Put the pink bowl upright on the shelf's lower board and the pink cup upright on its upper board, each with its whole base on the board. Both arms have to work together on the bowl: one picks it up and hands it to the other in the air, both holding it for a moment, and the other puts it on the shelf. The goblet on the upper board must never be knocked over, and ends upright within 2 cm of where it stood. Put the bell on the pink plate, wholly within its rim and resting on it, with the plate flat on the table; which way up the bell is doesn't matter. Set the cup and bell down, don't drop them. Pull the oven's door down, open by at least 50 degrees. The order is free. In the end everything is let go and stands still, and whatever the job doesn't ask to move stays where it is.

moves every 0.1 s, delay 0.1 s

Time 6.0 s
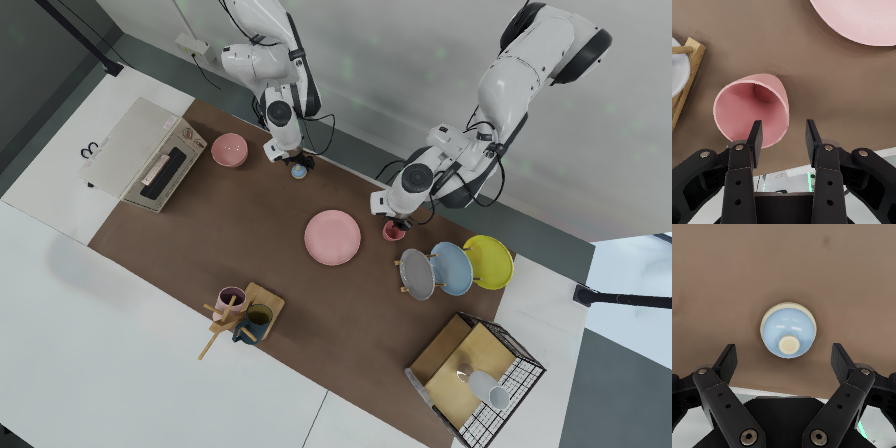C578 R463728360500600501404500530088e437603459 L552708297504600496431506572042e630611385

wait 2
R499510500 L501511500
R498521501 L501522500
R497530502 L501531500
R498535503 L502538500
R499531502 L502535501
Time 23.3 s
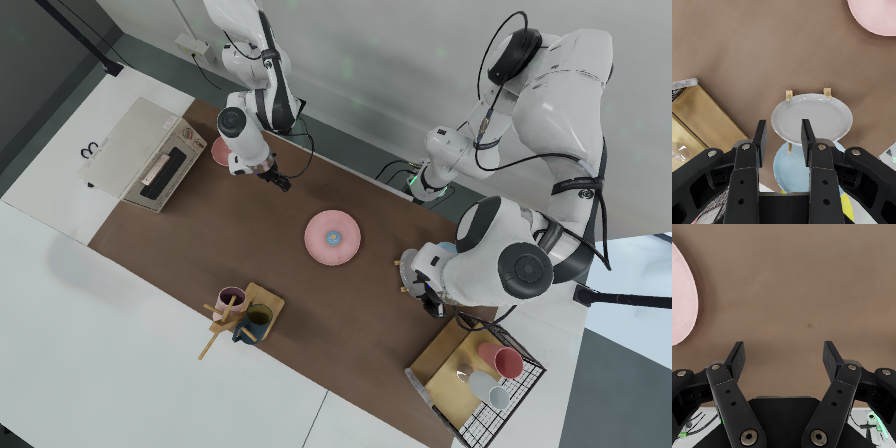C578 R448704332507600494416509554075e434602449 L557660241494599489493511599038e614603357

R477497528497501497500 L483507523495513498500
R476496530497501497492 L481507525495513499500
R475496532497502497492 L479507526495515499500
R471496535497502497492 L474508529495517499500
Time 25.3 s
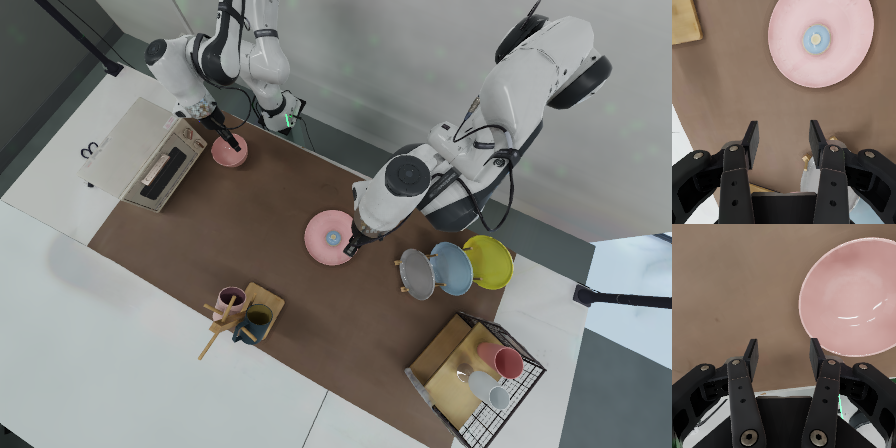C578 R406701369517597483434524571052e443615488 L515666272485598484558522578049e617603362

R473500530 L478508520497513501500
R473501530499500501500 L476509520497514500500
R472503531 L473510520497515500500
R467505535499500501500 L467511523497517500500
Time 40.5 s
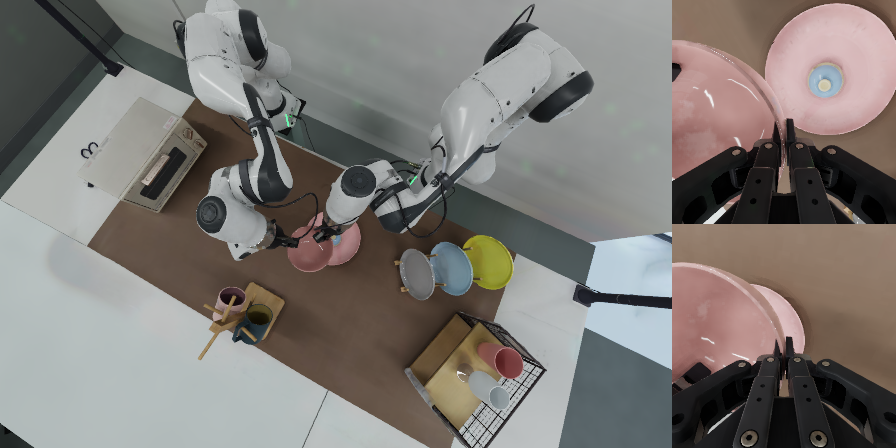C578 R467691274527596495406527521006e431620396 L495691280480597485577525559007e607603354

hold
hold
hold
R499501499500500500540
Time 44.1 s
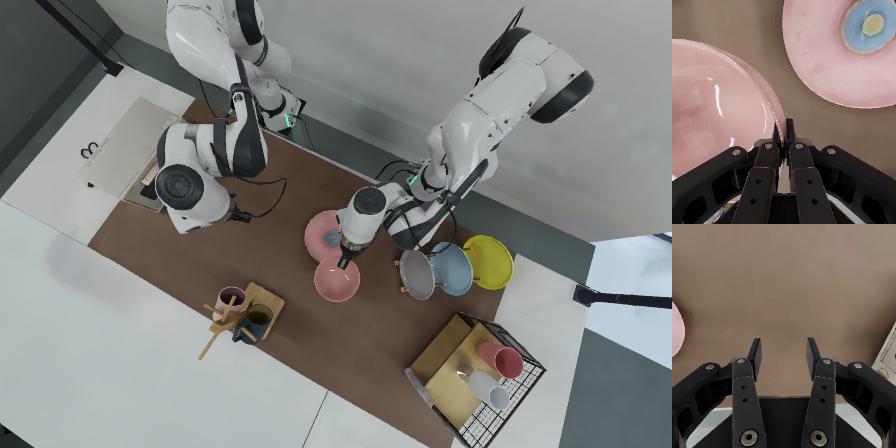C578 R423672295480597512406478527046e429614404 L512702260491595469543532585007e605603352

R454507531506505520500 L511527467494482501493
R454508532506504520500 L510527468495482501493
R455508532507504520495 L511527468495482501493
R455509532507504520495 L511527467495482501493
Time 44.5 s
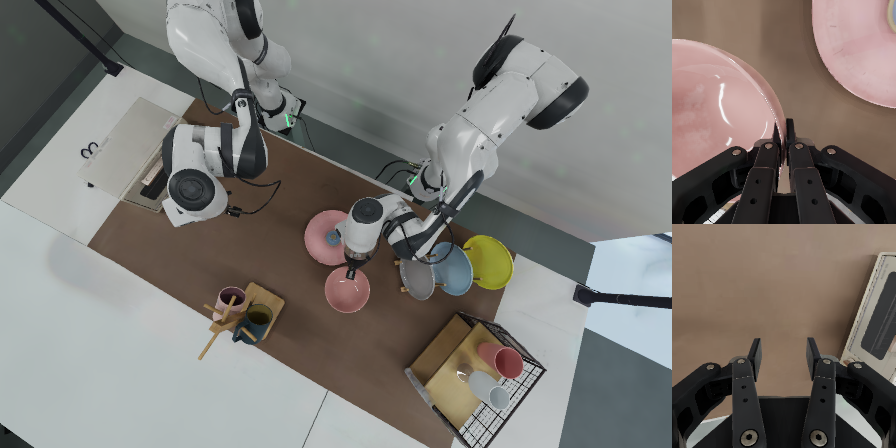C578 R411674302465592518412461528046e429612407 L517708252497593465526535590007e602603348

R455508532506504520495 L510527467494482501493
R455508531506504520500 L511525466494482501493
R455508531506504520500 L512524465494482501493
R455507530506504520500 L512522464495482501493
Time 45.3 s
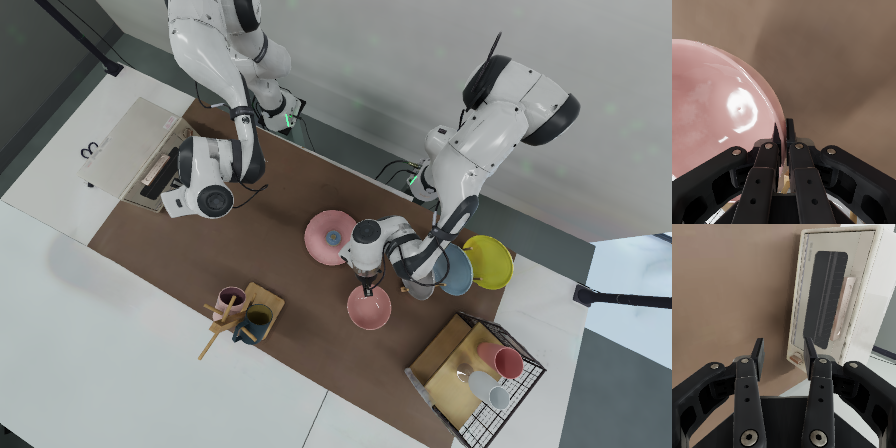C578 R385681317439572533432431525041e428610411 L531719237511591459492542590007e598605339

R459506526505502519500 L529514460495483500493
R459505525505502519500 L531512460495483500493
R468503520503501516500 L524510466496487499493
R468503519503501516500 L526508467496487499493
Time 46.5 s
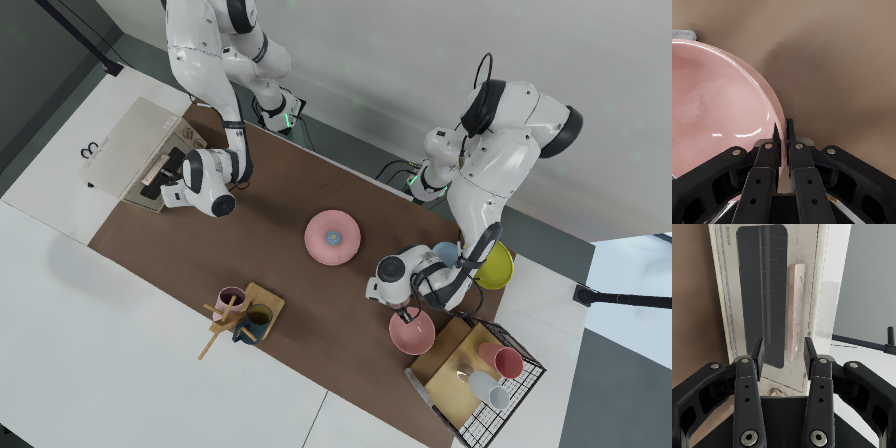C578 R355690336422544545460410518041e425610412 L562722215527588460456548576007e598607330

R488498502498498504500 L531505467495488498493
R495495497498498504500 L535505465495487498493
R497494496498498504500 L529506469496489498493
R497494496498498504500 L530507467496490498493
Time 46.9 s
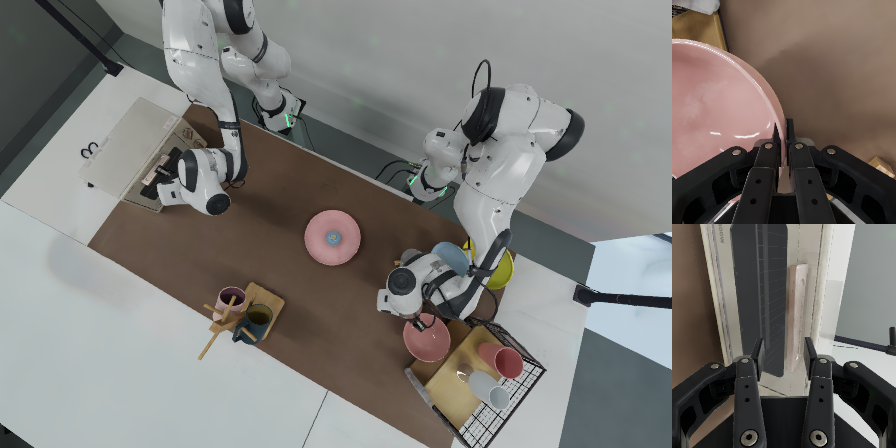C578 R352692338422543545460410518041e424610412 L572721209531587461448550569007e599608327

R497494496498498504500 L530507465496490498493
R498495497499498504500 L527507467496492498493
R499497499 L525508466497494498493
L521509468497497498493
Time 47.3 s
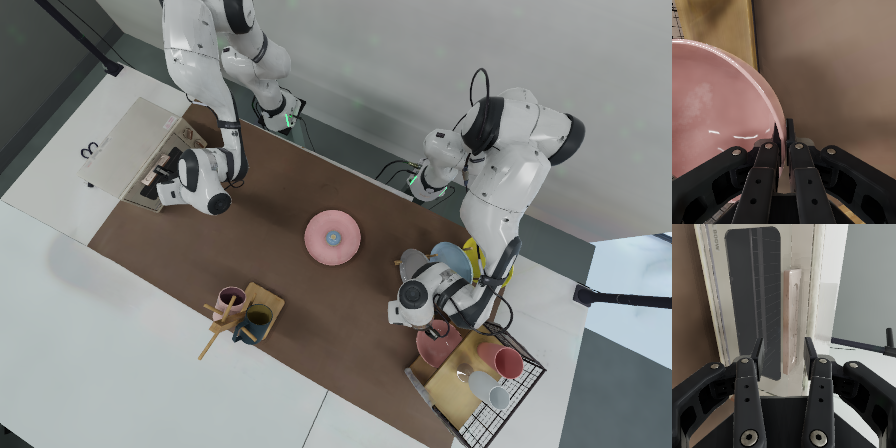C578 R351691337420542544463409518041e424610412 L581721203534586462442551563007e599609324

L517509469498499498493
L512511472
L509512474
L506514476
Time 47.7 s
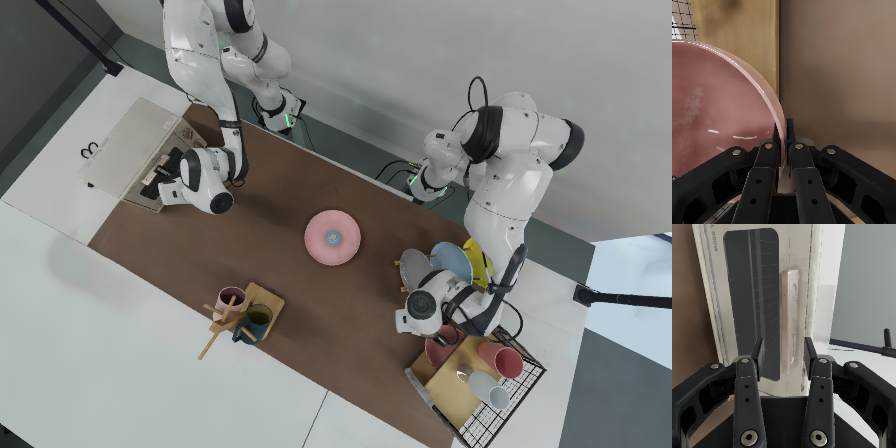C578 R351690337419541543464409518041e424609413 L587722198536586463440552561007e599611320

L505514478
L502512480498502498493
L501513483498502498493
L499514484498502498493
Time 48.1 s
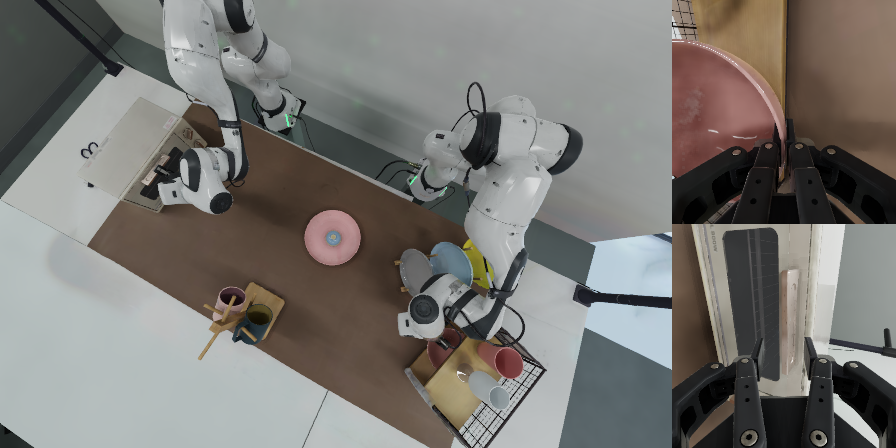C578 R351690337419541543464409518041e424609413 L589723196536586464440552561007e599612318

L499516485498502499493
L499515485498502499493
L499513486498502499493
L499510486498502499493
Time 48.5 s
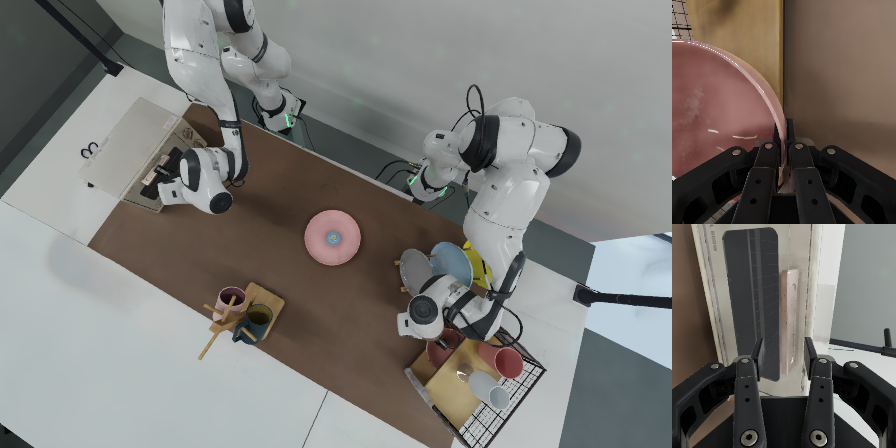C578 R351690337420541543464409518041e424609413 L589726195536586464440551561007e599612317

L499508486498502498493
L499508486497501498493
L499508486497501498493
L499508488
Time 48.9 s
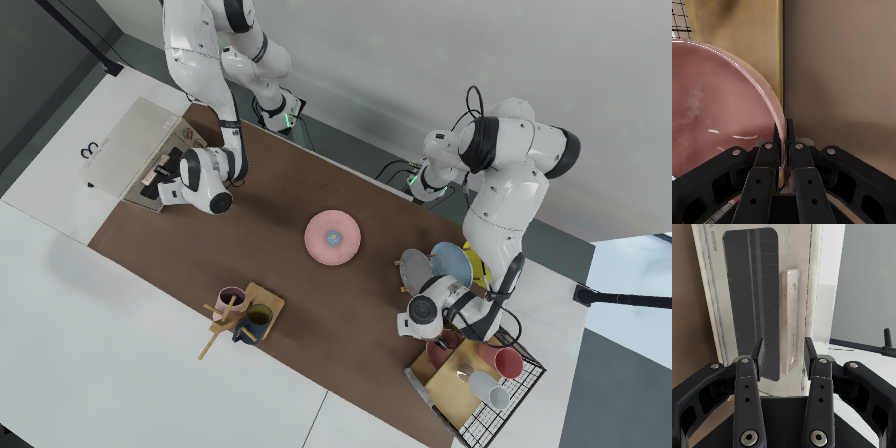C578 R351690337420541543464409518041e424609413 L589726195537585463441552562007e598613316

L499507491
L499504495
L500500498
hold
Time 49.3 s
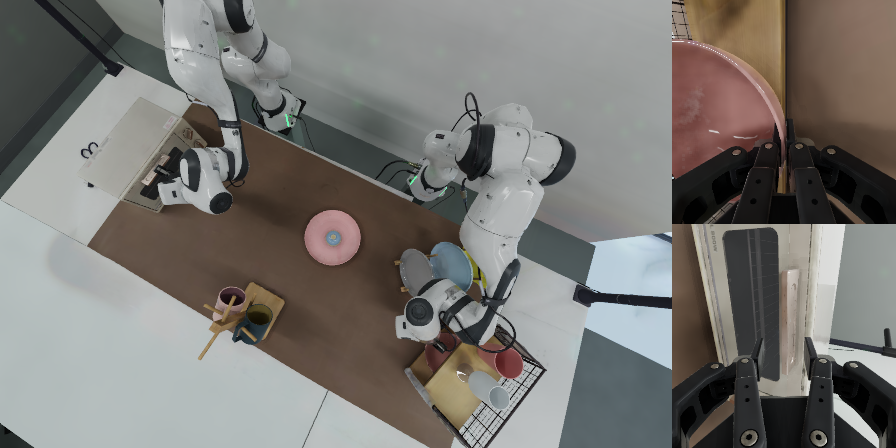C578 R351690337420541543464409518041e424609413 L589728192537584461442554561007e598614313

L500498503
L500498503
L500498503
L500498503
L500498503
L500498503
L500498503
L500498503
L500498503
L500498503
L500498503
L500498503
L500499503
L501499503
L501500503
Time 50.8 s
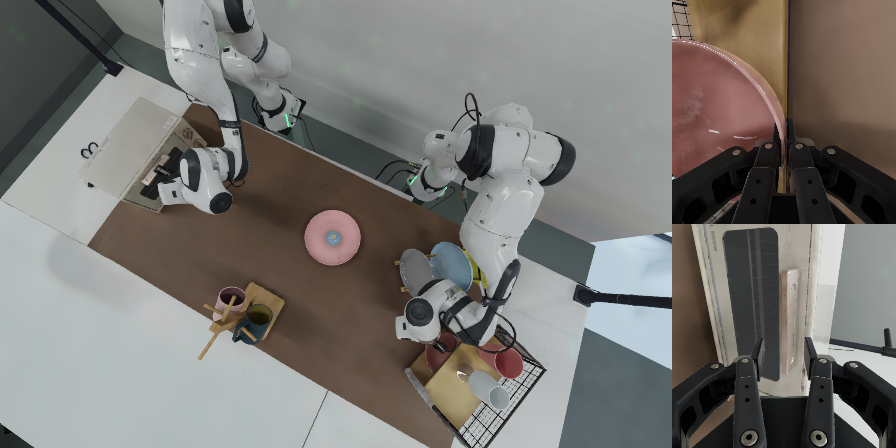C578 R351690337420541543464409518041e424609413 L589728191537584461441554561007e598614313

L500500502
hold
hold
hold
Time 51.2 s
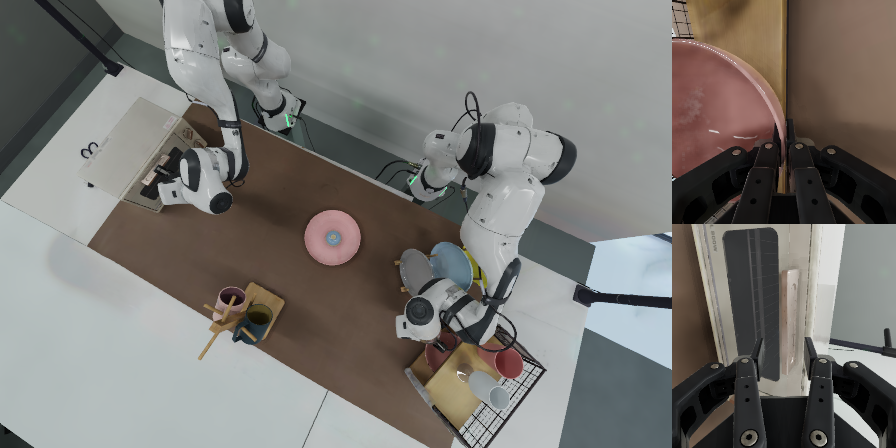C578 R351690337420541543464409518041e424609413 L589728192537584461441554561007e598614314

hold
L500500500501500500540
L500500500501500500540
L500500500501500500540
L500501500501500500530
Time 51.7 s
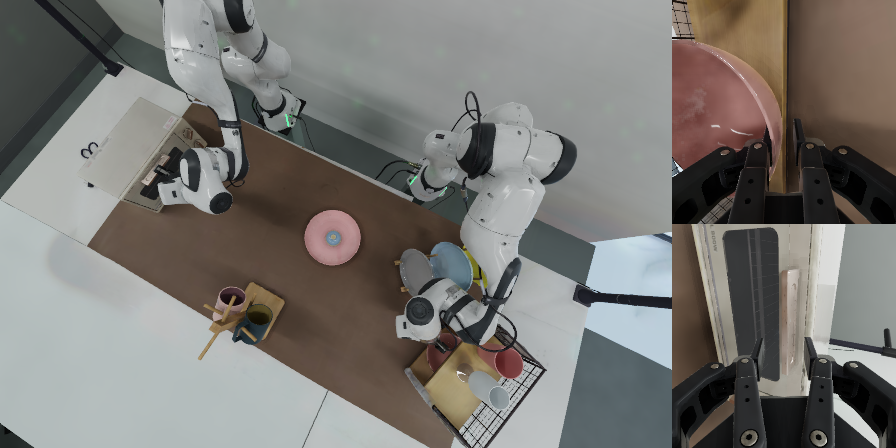C578 R351690337420541543464409518041e424609413 L589727192537584461441554561027e598614314

L500502500501500500517
L500503500
L500503500
L500503500
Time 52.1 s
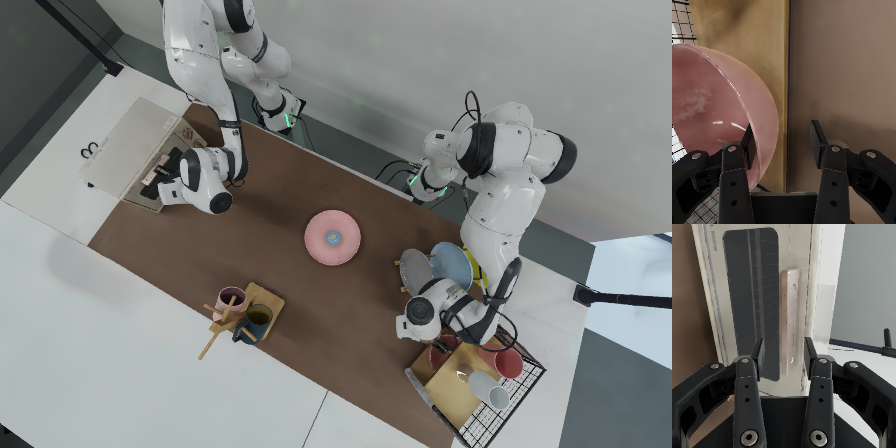C578 R351690337420541543464409518041e424609413 L589727192537584461441554561050e598614314

L500503500
L500503500
L500503500
L499503500
L499503500
R490505504 L497490502
R480509510 L494478504
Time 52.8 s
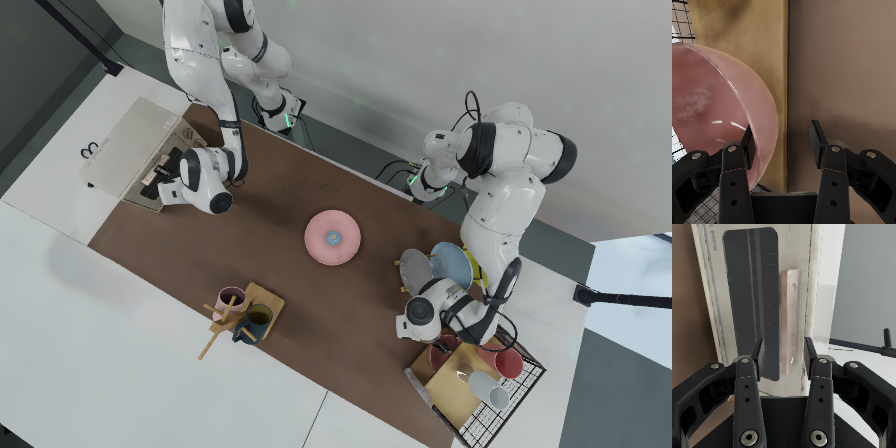C578 R351690337420541543464409518041e424609413 L589727192537584461442554561050e598614314

R474513513 L492465507
R471517514 L491453508
R476516512 L486450515500500501500
R482514509 L480453522501500502500
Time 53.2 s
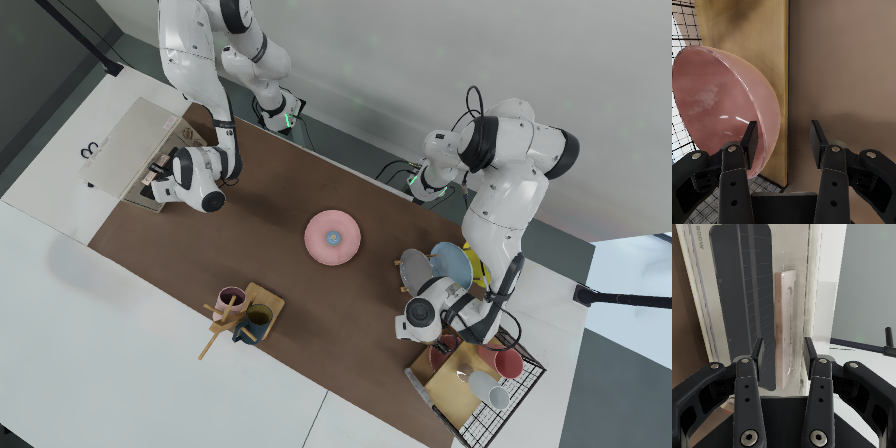C578 R344692341420540545464409518041e422609413 L587721194537585463441552562050e598612317

R489511506 L480462523
R494508503 L477468528502501503500
R497507501 L475472532503501503500
R498506500 L474472535503500504500
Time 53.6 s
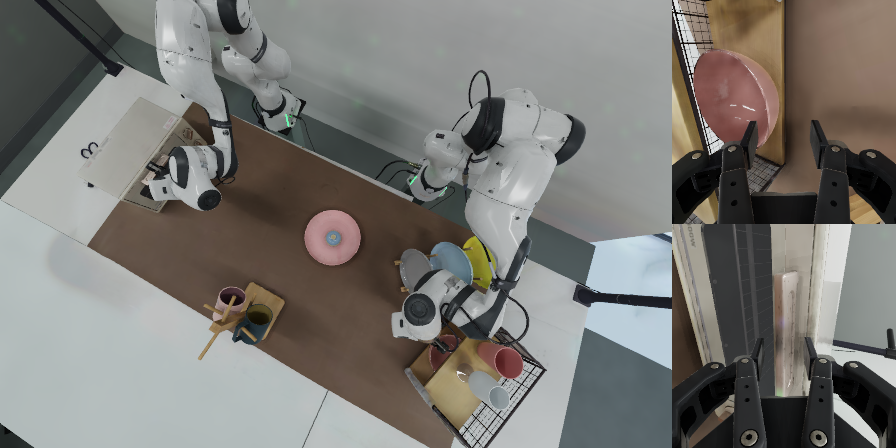C578 R341694343420540545464409518041e421609413 L580711199535587464440550563050e599609324

R498505500498498500460 L474469537503500504500
R498505500498498500460 L473467538503500504500
R497505500498498500460 L474467538503500504500
R498505502498499500476 L474468538503500504500
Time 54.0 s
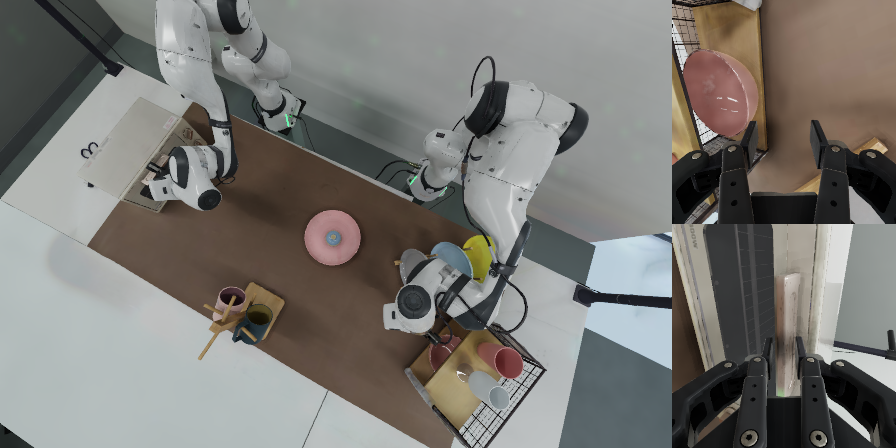C578 R341694342420541545463409518020e421609413 L571704208531590469438544565050e600607331

R498505502498499500485 L474470538503500504500
R498505502499499499485 L474471538503500504500
R498505502499499499485 L474471537503500505500
R498505502 L474471537503500505500
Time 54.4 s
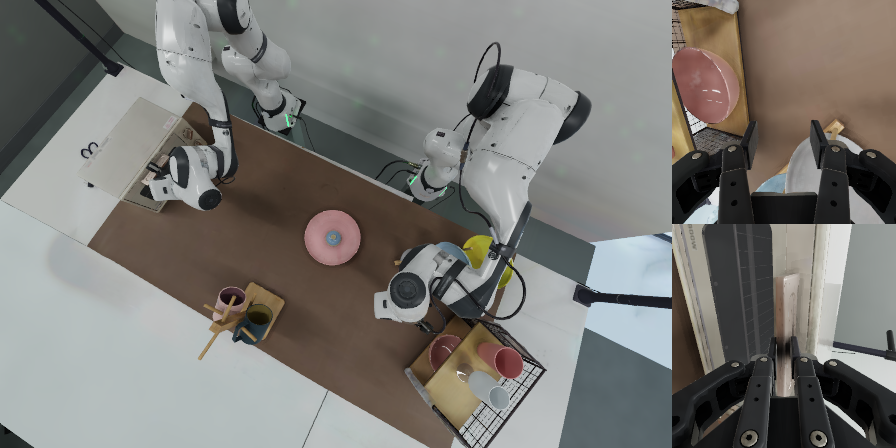C578 R341694342420540544464408518015e421609413 L561696218527592473436538567050e601605337

R498505502 L474471536503500505500
R506507498502499505490 L483477525502500503500
R514508493504499510490 L491484514
R522511489507499514490 L498489505
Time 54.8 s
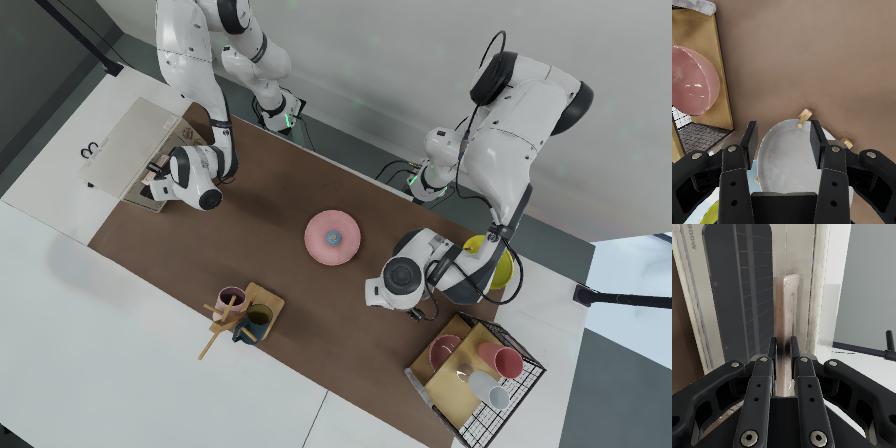C578 R341694342419539544465408517015e422610412 L554690228523594476435533569050e603604343

R529513485509500516490 L501493500
R534516483509501516490 L502494499
R536518482509502515490 L502493499
R537521481506502510490 L502494499
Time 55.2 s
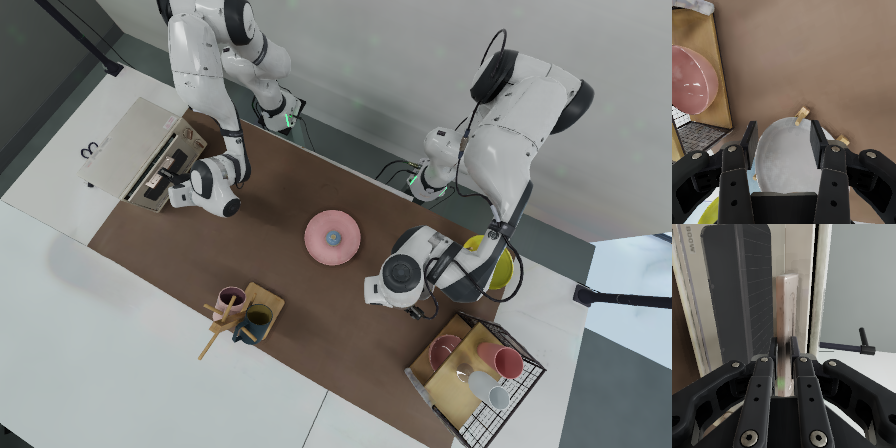C578 R345696340413522544480403510015e424613406 L553690228523594477435533569050e603604343

R538524481503502505490 L502494500
R538526481 L502496500
R537528481499503497490 L501497501
R536530481496503492514
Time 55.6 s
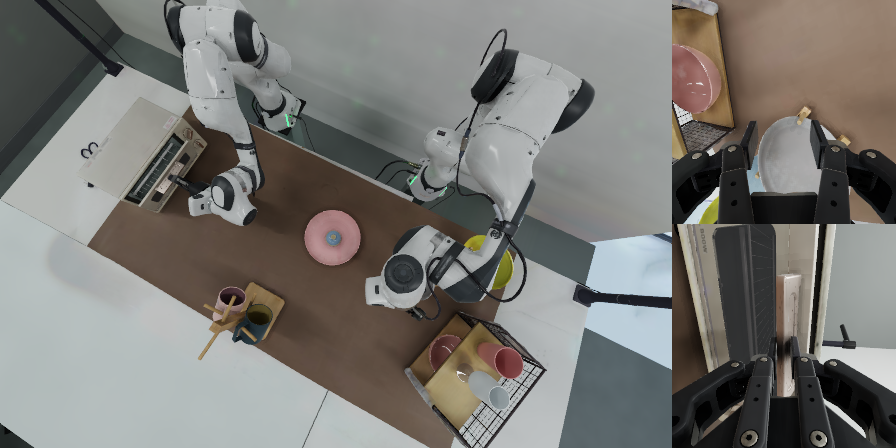C578 R352699336411512544489401504016e427618398 L554688228523594476435533568050e603604344

R537533481493504488512
R535535482492504485522
R532535484491504485517
R526532488492504486512
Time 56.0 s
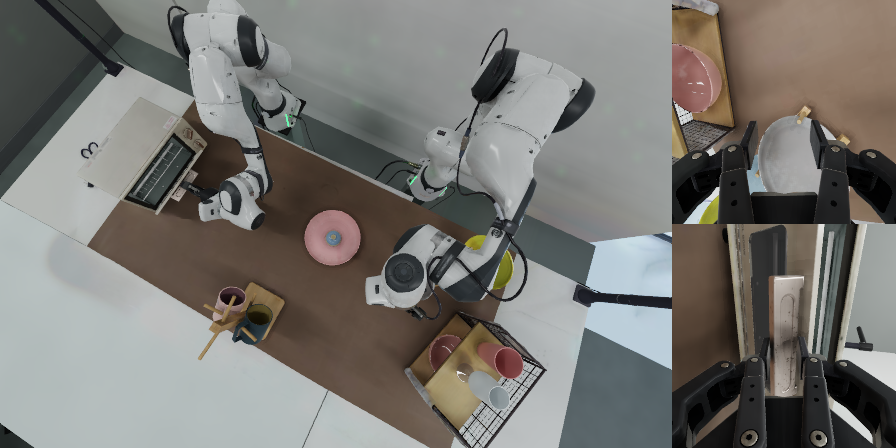C578 R361708331412523543479403508033e428620396 L554688228523594476435533568050e603603344

R523531490492505487500
R520533492493505487500
R517534493494505488500
R514534495494505488500
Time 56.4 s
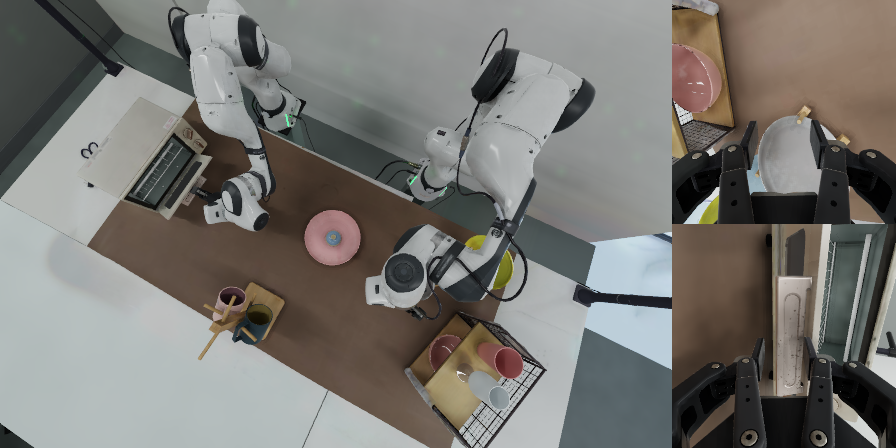C578 R367716328416536540467407515040e428620396 L554688228523594476435533568050e603603344

R512535496494506488500
R517529494496506490500
R524522491497505493500
R531505487497505494500
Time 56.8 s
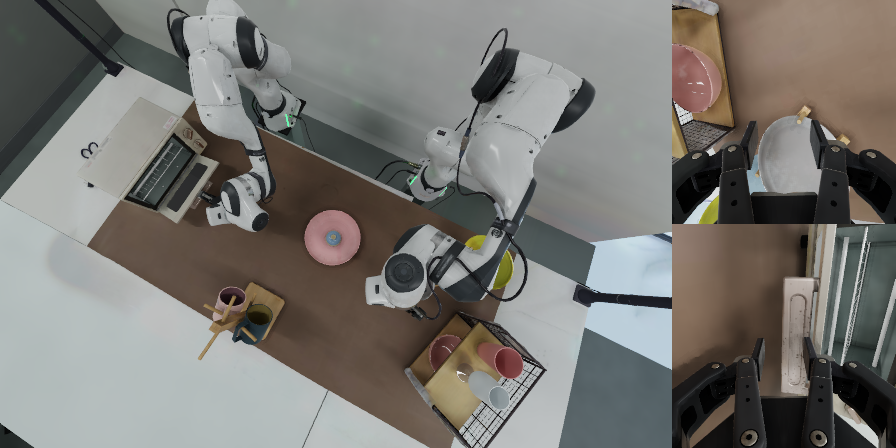C578 R370724326420546539458411519040e428621395 L554688228523594476435533568050e603603344

R536492483497505493500
R532476485495505490500
R527463490495505488500
R521455495495504486500
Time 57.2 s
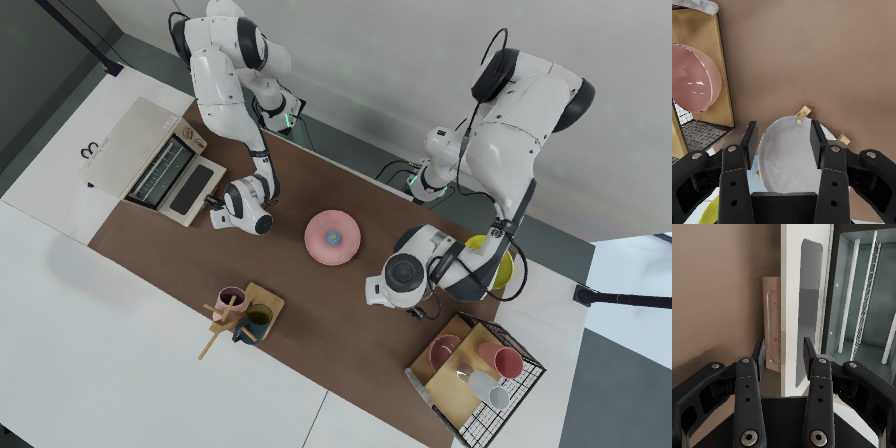C578 R377723321423552537454414523040e428620395 L554688228523594476435533568050e603603344

R517458501496504487500
R515462504497503488500
R514469505498503488500
R514475505499503489500
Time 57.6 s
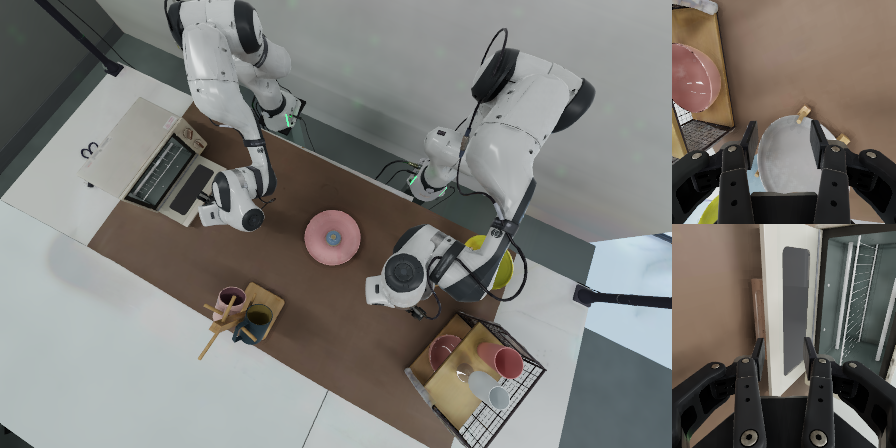C578 R380711319428561534446420528040e428616401 L554688228523594476435533568050e603603344

R513480504499503490500
R513482503499503491500
R513485503499502492500
R513487503500502492500
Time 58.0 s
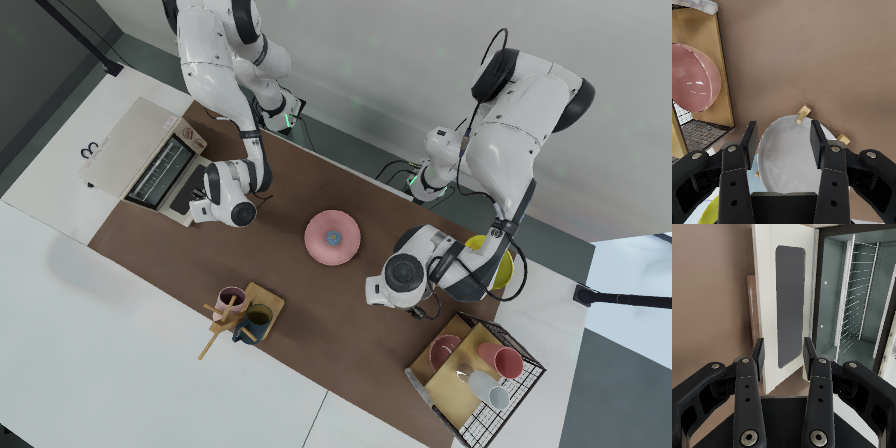C578 R381705319432565533442424530040e427613406 L554688228523594476435533568050e603603344

R513488503500502493500
R512488503500502493500
R512487502500502493500
R512489503500502493500
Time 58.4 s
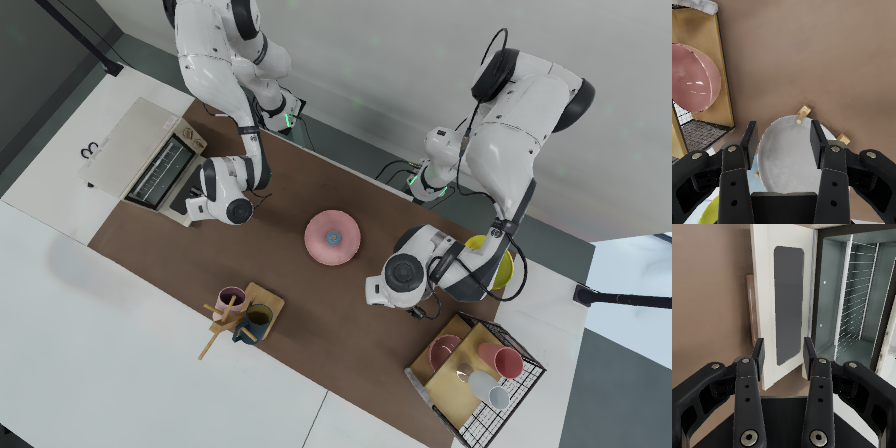C578 R381702319433567532440426531040e427612407 L554688228523594476435533568050e603603344

R511492503500502493500
R511494504501502494500
R511496503501502495500
R511497503501502495500
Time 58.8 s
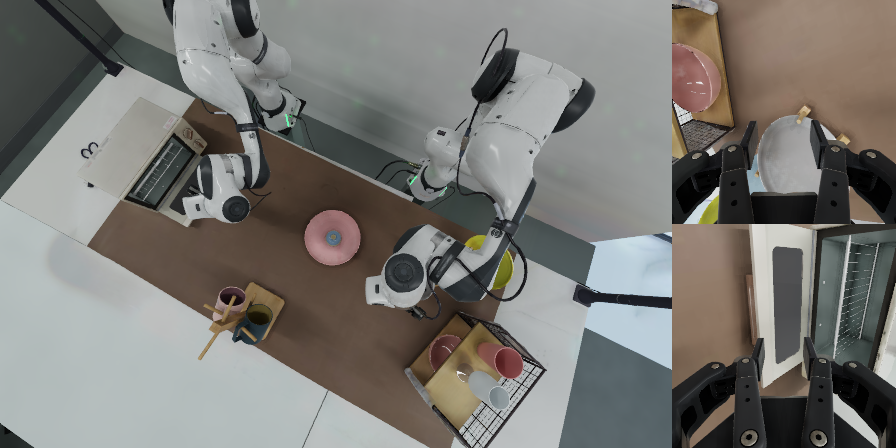C578 R381700319434569532439427532040e427611409 L554688228523594476435533568050e603603344

R511498503501502495500
R508497503501502496500
R505496502501502497500
R502497501
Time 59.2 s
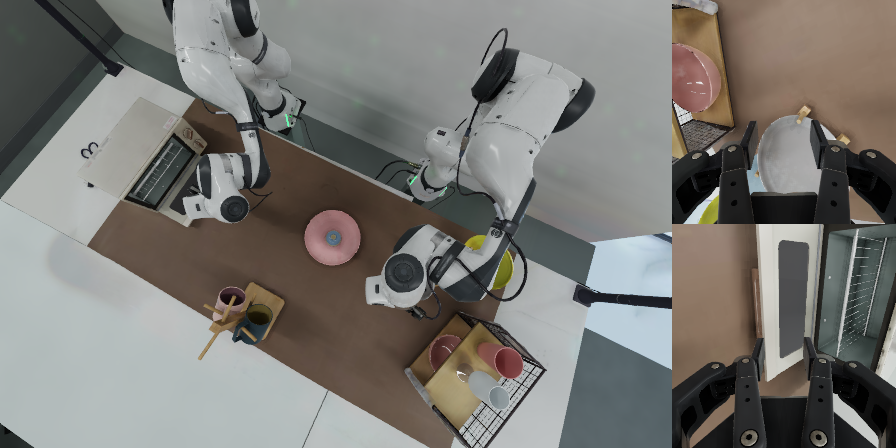C578 R384700319438571533437429532040e427611409 L554688228523594476435533568050e603603344

hold
hold
R500502500
R500502500
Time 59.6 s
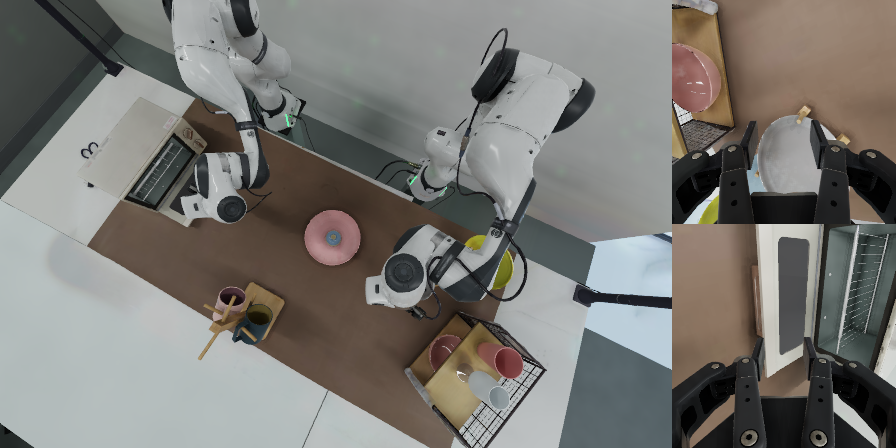C578 R384699320439571534436430533040e427611409 L554688228523594476435533568050e603603344

R500502500
R500502500
R500502500
R500502500
R500502500
R500502500
R500502500
R500502500
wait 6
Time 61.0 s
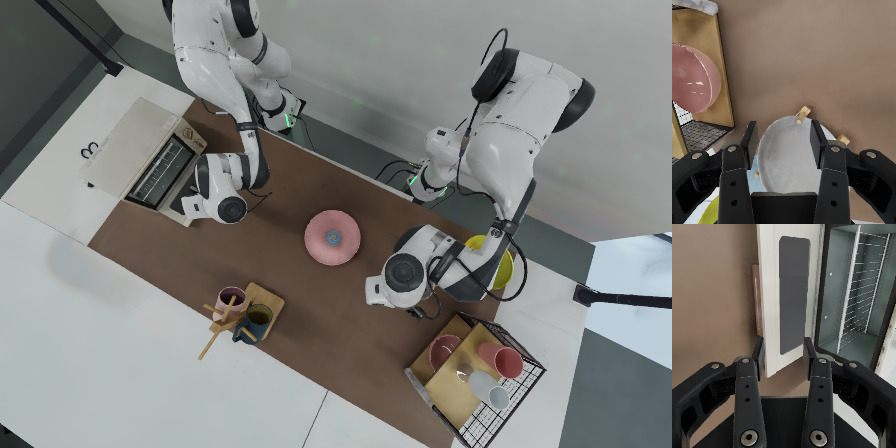C578 R384700320439571534436430532040e427611408 L554688228523594476435533568050e603603344

hold
hold
hold
hold
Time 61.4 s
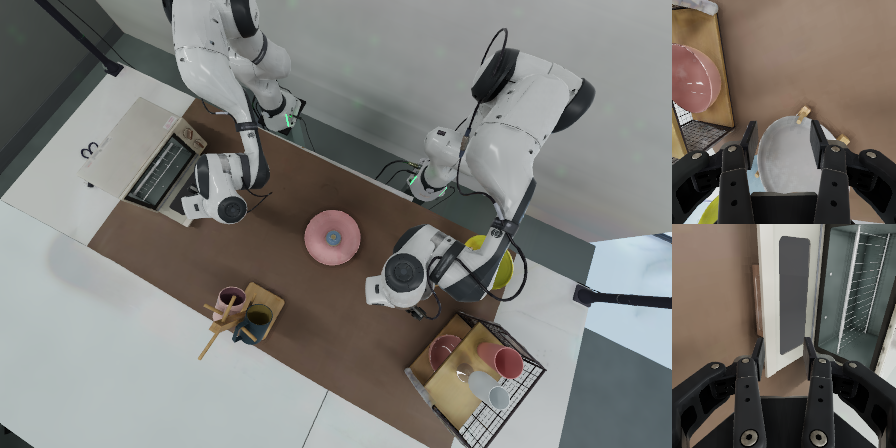C578 R384700320439571534436430532040e427611408 L554688228523594476435533568050e603603344

hold
hold
hold
hold
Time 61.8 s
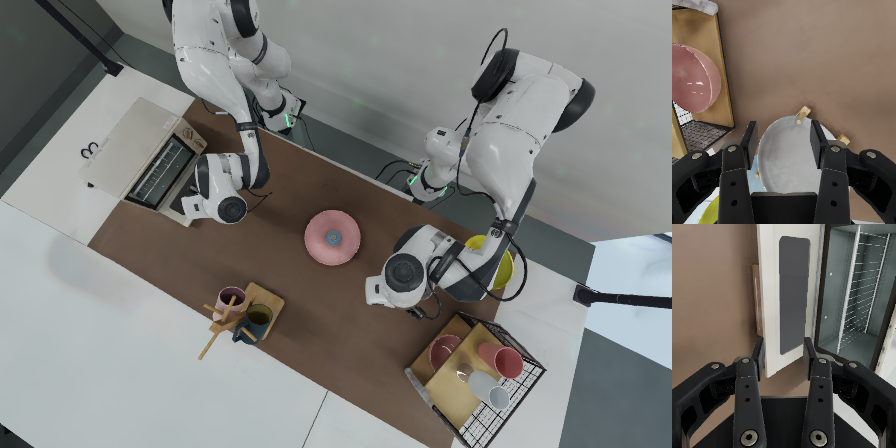C578 R384700320439571534436430532040e427611408 L554688228523594476435533568050e603603344

hold
hold
hold
hold
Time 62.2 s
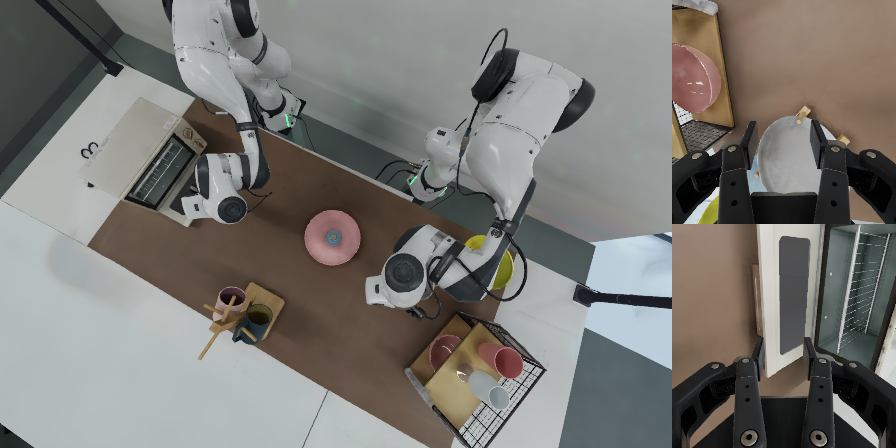C578 R384700320439571534436430532040e427611408 L554688228523594476435533568050e603603344

done
